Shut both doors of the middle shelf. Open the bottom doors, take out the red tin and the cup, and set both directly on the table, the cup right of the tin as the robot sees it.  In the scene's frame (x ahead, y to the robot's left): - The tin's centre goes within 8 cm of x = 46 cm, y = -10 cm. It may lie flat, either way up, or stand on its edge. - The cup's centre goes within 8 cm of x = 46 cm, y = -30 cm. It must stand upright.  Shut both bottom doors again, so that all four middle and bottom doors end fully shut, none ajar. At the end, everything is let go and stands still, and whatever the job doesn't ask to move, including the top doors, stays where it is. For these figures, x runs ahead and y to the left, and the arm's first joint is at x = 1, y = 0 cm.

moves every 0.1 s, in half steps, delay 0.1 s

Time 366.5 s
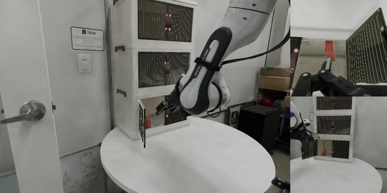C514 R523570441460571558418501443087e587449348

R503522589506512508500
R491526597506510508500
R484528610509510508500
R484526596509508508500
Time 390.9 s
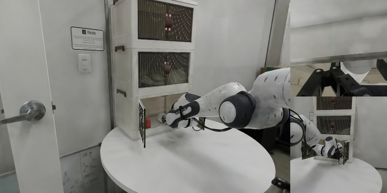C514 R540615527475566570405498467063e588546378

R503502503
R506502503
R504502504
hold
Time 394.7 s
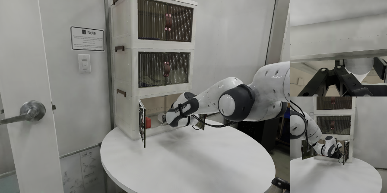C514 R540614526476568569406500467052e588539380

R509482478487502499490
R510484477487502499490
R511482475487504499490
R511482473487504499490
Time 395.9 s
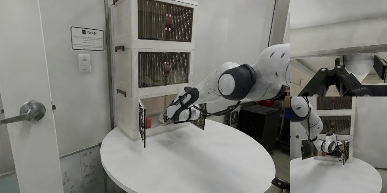C514 R542612523478575563406500466056e588524384

R499488489
R501488490
R499490489
R499490489
R501490487
R499490489
R499490489
R501490490
R501490490
R501490490
R501490490
R501490490
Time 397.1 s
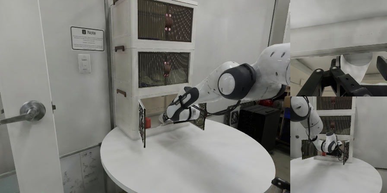C514 R542612523478574563406500466063e588523384

R501494487
R502504486
R503514484
R503520484
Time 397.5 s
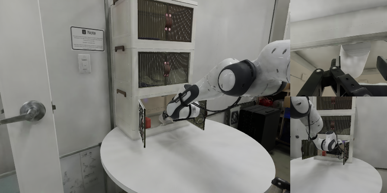C514 R541608523478574564405499468063e588520384

R503524484
R503524484
R504522487
R504520487
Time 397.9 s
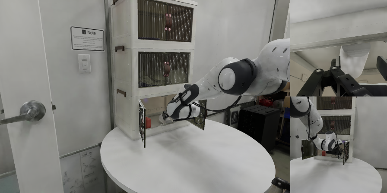C514 R541608523478574563405499468063e588520384

R502520489
R502520489
R501522496503500500500
R499526504507500501500
R496530510513500504509
R494536513514500505509
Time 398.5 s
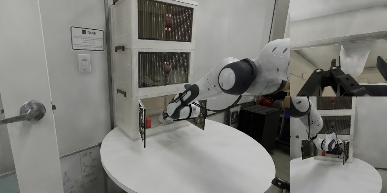C514 R541607523477573565405499468064e588520384

R494538513513498504506
R492542512509498502500
R492542512506498503500
R492536509
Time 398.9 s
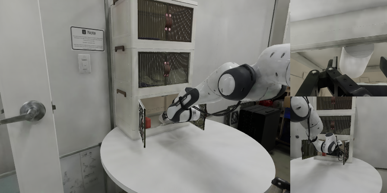C514 R542609525477570568405499469071e588525384

R492540506
R492544503
R492540503
R492536500
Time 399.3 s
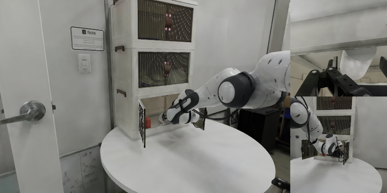C514 R541611526476569569405498469071e588531383

R494530497
R496528496
R497528494
R497526494
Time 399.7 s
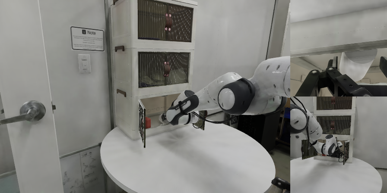C514 R541612527476568569405498469071e588535382

R498528493
R497530492
R498530490
R498530490
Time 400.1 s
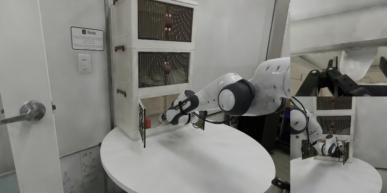C514 R541612527476568569405498469071e588536381

R498530490
R498530490
R498530490
R498530490
R498530490
R498524493
R501514499
R503502503
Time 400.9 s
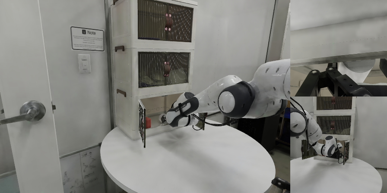C514 R540615525476569568405498468071e588538381

R503494506
R502492507
R502492507
R503492506
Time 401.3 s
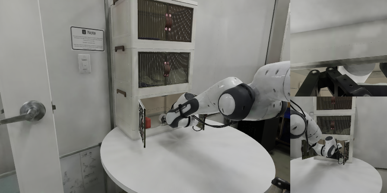C514 R540616525475569568405498468071e588540380

R502494504e503502500
R503496503
R503496503
R504494504
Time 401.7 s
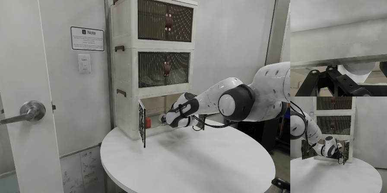C514 R540616526475569568405498468071e588540380

R504494504
R503494503
R503494503
R503494503
R503494503
R503494503
R503494503
R500494503
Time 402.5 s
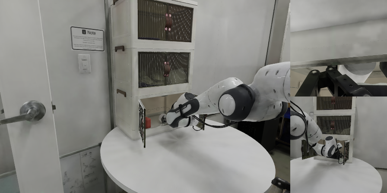C514 R540616526476569568405498468071e588540380

R500496503
R499496501
R499496501
R499494501501500499490
R499492501501500499490
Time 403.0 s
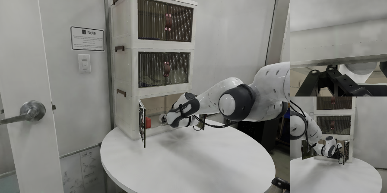C514 R540616526476569568405499468070e589540380

R499492501501500499460
R499494501500500500460
R499496501500500500460
R500496500500500500460
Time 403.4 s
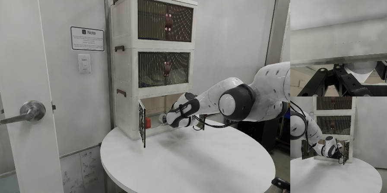C514 R540615526475568569405499467054e589540380

R499496501500500500460
R500496500500500500460
R500496500
R500496500
R499496501
R499496501
R499496501
R497496500
R499496501
R497496500
R499496501
R497496500
R499496501
R497496500
R497496500
R499496501
R499496501
R497496500
R497496500
R499478499501500501490
R497460497504500501490
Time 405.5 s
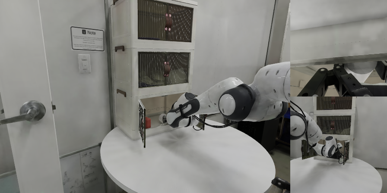C514 R540615526475568569405499467054e589539380

R498440496
R501426493500500500490
R505418488
R510414482499502499490
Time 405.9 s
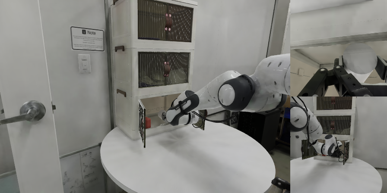C514 R539608527474565572406499467054e588531382

R517414472
R521414462
R525442463494504497490
R528466469494504497490
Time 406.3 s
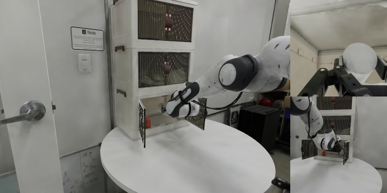C514 R537595526473563573406499465054e588516384

R528488474493506499490
R527500482496506499490
R523504486497506500490
R521502492497506500490
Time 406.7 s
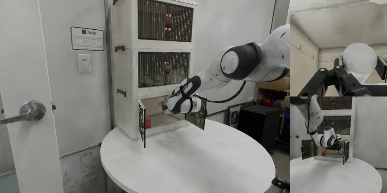C514 R539592524473564572406500465054e589508384

R518498495497506500490
R518494498499506501490
R518494498499506501490
R518494498499506501490
R517494496497506500490
R517494496
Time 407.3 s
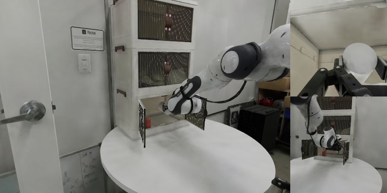C514 R539592523473565572406499465054e589508384

R514494496
R513496498
R511498497
R510498498
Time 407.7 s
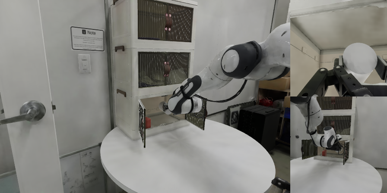C514 R540592523474565571406499466054e589507384

R510498498
R510498498
R510498498
R510498498
R508496500
R504496498
hold
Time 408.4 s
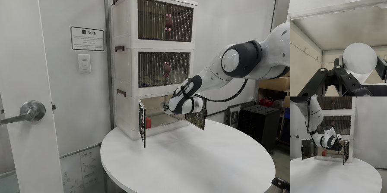C514 R541592523475565572405499467054e589506384

hold
R497502497
R497502497
hold
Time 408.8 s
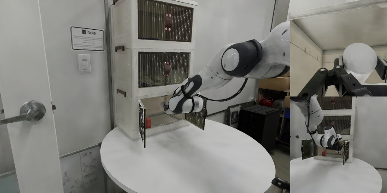C514 R541592523475565572405499468054e589505384

hold
hold
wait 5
R508496473
R518490444
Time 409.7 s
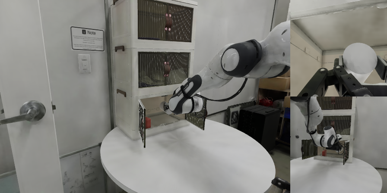C514 R541592523475565571405499468054e589504384

R521488441499498499490
R526482424
R528478412496498499490
R526480421
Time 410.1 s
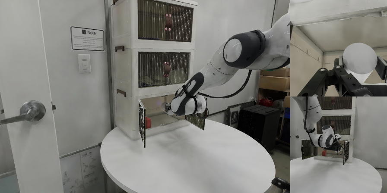C514 R543591516475565572405499467054e589497382

R530482414493496499490
R532482408493496499490
R530482416496494499490
R528486409496490499490
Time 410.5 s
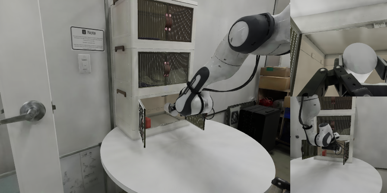C514 R548589505476567570405500468054e591486380

R526490405496486499490
R526492405494484500490
R530494404496480499490
R535494405496476499490
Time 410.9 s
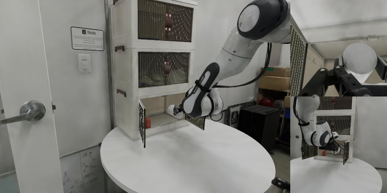C514 R553589493474569567407499464054e597477377

R535494405497474497490
R523492432499478499490
R522490434500478497490
R521490432500476497490
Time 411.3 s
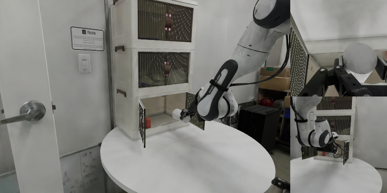C514 R560591480469572562410498456054e607471375

R524492422500474497490
R520488445501480499490
R525488445503480497490
R525488442503478497490
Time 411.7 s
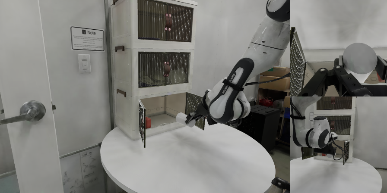C514 R565593469465574557414498449054e615468373

R526490432503474497490
R520488451504478498490
R527492452506480500490
R529496453507478501490
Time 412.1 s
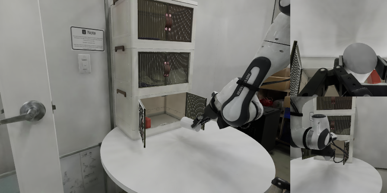C514 R570594458461576551418497442054e622465370

R531500445509476502490e584510484
R524496465510482504490
R528502466513482506490
R528510466515480508490
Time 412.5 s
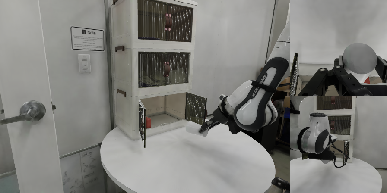C514 R576597448458577548423497436054e631465368

R532520462515478511490
R523516480515484511490
R526522483516486512490
R527528482519484512490e602572498
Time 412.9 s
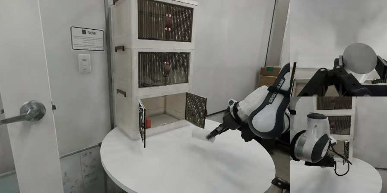C514 R582600439453575546428496431054e640468366

R531534477519482512490e614582490
R525524490519486512490
R513526509518490510490
R501528525516494509490
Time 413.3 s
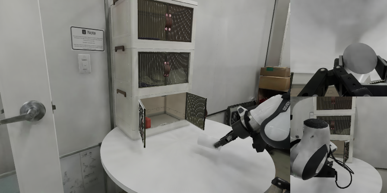C514 R587607431448573544432496427054e650474365

R490530534516494506490e554578506
R491526540516494506490e550574504
R497526545514498505490
R501524547514500505490
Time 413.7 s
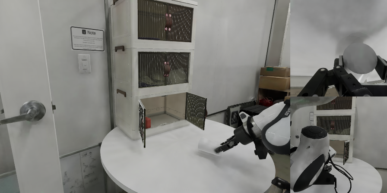C514 R587611428445572543434495425054e655480366

R501522550514500502490e541562499
R501520550514500502490e541560496
R501512550513502504490
R502512545511502502490
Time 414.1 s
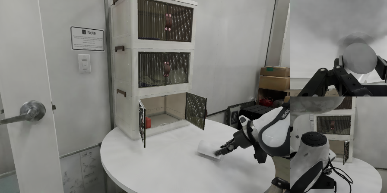C514 R587615428445571544434496425054e658485366

R505512545511500502490
R504512547510500501490e534548493
R505508548510500501490
R504504547510502501490
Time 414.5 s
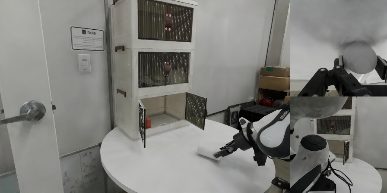C514 R586617429445570544434496425054e660488366

R507504544510502501490
R505502542510500501490
R505502542510500501490
R505502542510500501490
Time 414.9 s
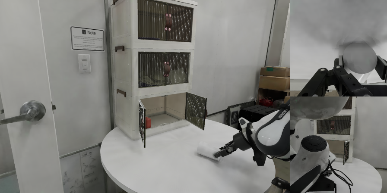C514 R586617429445570545434496425054e661489366

R505502542510502501490
R505502542510502501490
R505502542510502501490
R505502542510502501490
R505502542510502501490
R503500538509500502490
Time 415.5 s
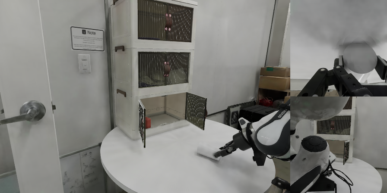C514 R587617430445570545434497425054e661490365

R503500527507500501490
R502500515
R502500507
R502500504
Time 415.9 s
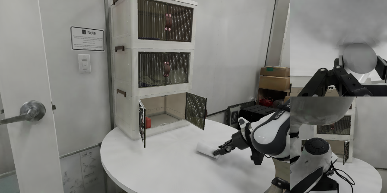C514 R587617434444568548433498425054e663492365

R502500504
hold
hold
hold
hold
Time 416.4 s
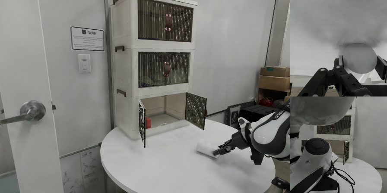C514 R587617434445568548434499425054e663492365

hold
hold
R499500499500500500533
R499500499500500500533
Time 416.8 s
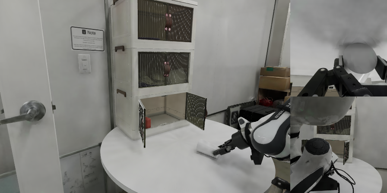C514 R587617434445568548434499425054e663492365

R499500499500500500533
R499500499500500500525
R499500499500500500516
R499500499500500500506
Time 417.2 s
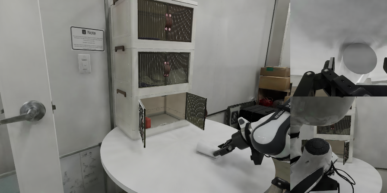C514 R587618434445568548434499425084e663493365

hold
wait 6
R500464500490500491500
R499428501482500481500
R497408500471498469500
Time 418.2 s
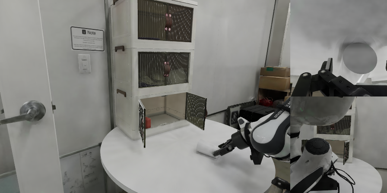C514 R587617435445569548433498426087e662490365

R500396497462498458500
R503416494458500451500
R507438493459502447500
R508460494459504447500
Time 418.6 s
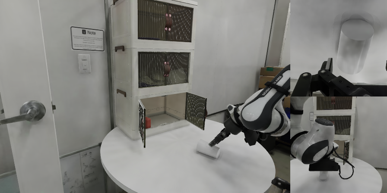C514 R583607437455583534436496423087e650472364

R507472498460506448500
R512480511462508450500
R514484518465508449500
R514486523465508449500
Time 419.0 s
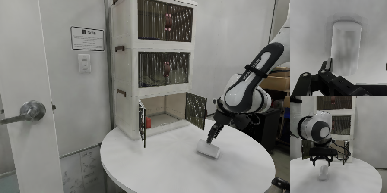C514 R581604435476596514437495423087e630459362

R511486526466508451500
R509488529465510452500
R507488531466510451500
R506496532466508454500
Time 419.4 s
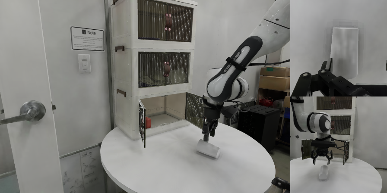C514 R579603436499600495436495423087e618458364

R505504537466508454500
R506514538468508455500
R508518542469508453500
R511518542478508461500
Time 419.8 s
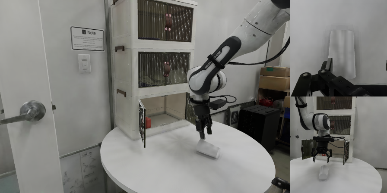C514 R577601436519595476435494424087e609464370

R512518543480508460500
R516514544479506457500
R519508544484506461500
R518508543494506471500
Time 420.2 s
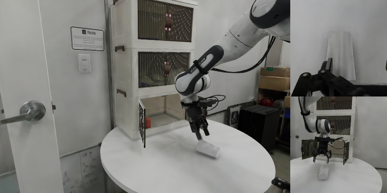C514 R575602437532587462434492425087e602476377

R520506540500506479500
R529500534505506483500
R531494531506506484500
R531492528508504485500
